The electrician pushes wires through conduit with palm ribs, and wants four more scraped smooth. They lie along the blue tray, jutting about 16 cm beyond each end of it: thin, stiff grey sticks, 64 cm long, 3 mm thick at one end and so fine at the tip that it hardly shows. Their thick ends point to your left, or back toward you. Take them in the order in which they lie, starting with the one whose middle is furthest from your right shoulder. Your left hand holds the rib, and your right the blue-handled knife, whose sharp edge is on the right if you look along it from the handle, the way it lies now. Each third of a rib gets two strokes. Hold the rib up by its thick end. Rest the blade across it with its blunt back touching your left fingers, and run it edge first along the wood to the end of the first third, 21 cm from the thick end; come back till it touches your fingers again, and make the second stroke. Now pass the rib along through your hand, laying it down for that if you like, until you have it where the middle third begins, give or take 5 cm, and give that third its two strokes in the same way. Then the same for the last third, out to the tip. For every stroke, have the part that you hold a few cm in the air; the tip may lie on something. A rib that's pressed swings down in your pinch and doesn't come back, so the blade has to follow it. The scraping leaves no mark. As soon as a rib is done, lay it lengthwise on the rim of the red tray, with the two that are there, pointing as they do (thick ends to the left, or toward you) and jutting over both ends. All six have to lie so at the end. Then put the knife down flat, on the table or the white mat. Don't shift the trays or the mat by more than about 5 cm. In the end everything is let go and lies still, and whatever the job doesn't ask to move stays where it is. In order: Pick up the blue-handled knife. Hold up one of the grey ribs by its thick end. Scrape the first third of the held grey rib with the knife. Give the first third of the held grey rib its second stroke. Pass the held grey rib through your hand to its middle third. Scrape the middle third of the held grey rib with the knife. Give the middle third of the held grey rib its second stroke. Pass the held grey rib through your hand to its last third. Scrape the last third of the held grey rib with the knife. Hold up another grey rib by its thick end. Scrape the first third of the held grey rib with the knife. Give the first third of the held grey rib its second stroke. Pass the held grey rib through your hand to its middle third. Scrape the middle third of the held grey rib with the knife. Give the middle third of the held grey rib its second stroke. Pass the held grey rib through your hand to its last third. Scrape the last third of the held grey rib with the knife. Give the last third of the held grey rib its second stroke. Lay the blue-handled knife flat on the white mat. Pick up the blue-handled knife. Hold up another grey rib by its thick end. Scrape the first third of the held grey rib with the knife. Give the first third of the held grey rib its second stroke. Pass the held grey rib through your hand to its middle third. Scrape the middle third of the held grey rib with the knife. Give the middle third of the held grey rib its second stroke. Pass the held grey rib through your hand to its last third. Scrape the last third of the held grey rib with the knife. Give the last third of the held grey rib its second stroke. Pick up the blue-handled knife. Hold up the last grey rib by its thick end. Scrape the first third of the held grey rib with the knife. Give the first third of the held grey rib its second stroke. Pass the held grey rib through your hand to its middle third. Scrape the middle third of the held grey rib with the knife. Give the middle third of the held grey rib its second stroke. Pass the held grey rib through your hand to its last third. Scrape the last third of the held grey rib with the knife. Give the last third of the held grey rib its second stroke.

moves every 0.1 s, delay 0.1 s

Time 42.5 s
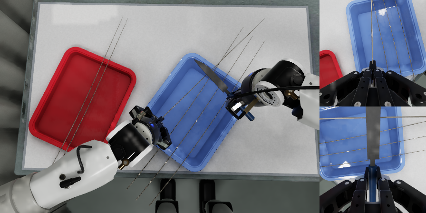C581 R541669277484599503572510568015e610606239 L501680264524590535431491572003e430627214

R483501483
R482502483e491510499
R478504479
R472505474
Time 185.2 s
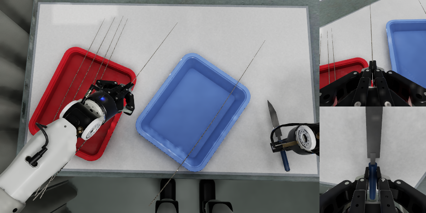C581 R589704248501599485598501519015e633615217 L479687292537572559418495557004e422622209

R503513498 L468518507501490500500e502509491
R502510498 L472522506501490500500
R502508499 L473524507501491500500
R502506500 L479521504500493500500
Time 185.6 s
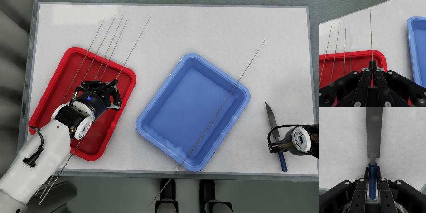C581 R589709248501599485598501519016e632617217 L466696296528570566410494543004e423625207

R503503500500501499514 L485523503500495501500
R503501499500501499513 L487527504500495500500
R503501499500501499511 L492528501499497500500
R502501500 L497525499
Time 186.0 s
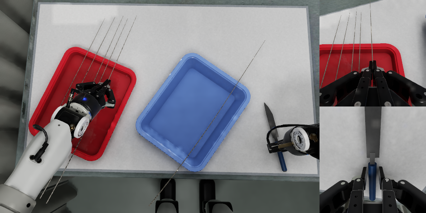C581 R589710248502599485598501518026e632618217 L460704298523569568408494538004e427628208

R502498501503500500500 L500518499
R501496501507500501500 L500512499
R502497501511500502500 L499506499500500500514
R502498501514501503500 L499502499500500500511
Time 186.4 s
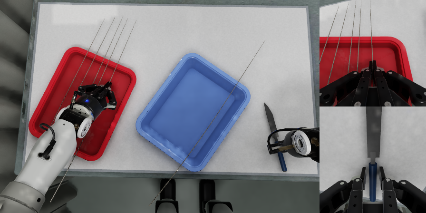C581 R589709249500600495598501519027e634618214 L460710298523570568407494537008e429631209

R503499500512501502500 L499488499500500501507
R503500498509500502500 L500475498
R502500499504500501500e505504489 L499467494499500500500
R503501499e502504493 L501467489497500501500
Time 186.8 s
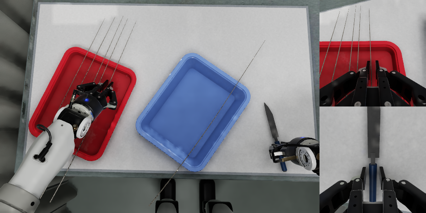C581 R589708249497600508598501519027e637618209 L461702297523570567408495538014e426628207

L501469487
L506475480497502501500
L508482472494503502500
L510485470494503502500
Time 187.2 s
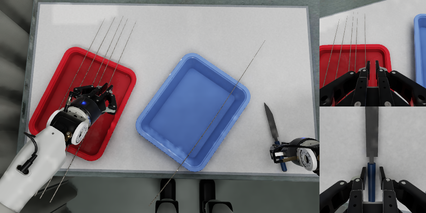C581 R589708249497600508598501519027e638619208 L465691289523574563408495540014e419622202

L511489469494503502513e491494486
L512494466493503503513e493497487
L513496465493502503509
L513497466493503503500
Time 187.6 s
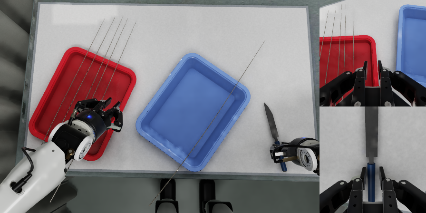C581 R589708249497600508598501519027e638619208 L470687276523580555410496544027e415620198

L514499465493503503500
L514499465493503503500
L514501465492504503500
L513502466492503503500
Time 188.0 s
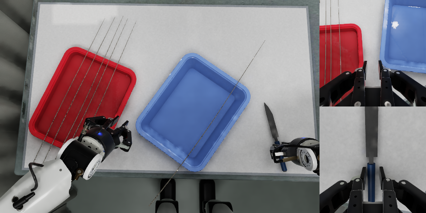C581 R589708249497600508598501519027e638619208 L475687263522586547412497548027e414619196

L514502465493503503500
L515502465493504504500
L515503465492504504500
L516503466493503503500
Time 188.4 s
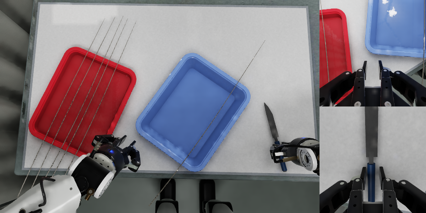C581 R589708249497600508598501519027e638619208 L480687248519591536415497552027e414619196

L516504467493503503500
L516506465492504504500
L517505466492504504500
L517506467493504504500
